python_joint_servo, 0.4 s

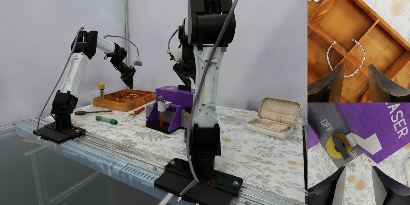R joints 32 85 75 -45 3 -29, 322 -133 188, 52 26 -81, 77 -55 32, 34. L joints 13 125 109 -48 35 51, 508 347 120, 48 -46 -75, -72 -69 -4, 32. Camera -482 -471 350, 81 53 -26, 55 -84 -1
right.servo_j([0.551, 1.491, 1.301, -0.778, 0.048, -0.511])
right.gripper.move(0.034)
left.servo_j([0.223, 2.180, 1.905, -0.844, 0.616, 0.896])
left.gripper.move(0.032)

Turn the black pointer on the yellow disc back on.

right.servo_j([0.514, 1.609, 1.346, -0.939, -0.080, -0.818])
right.gripper.move(0.033)
left.servo_j([0.218, 2.191, 1.900, -0.861, 0.638, 0.900])
left.gripper.move(0.035)
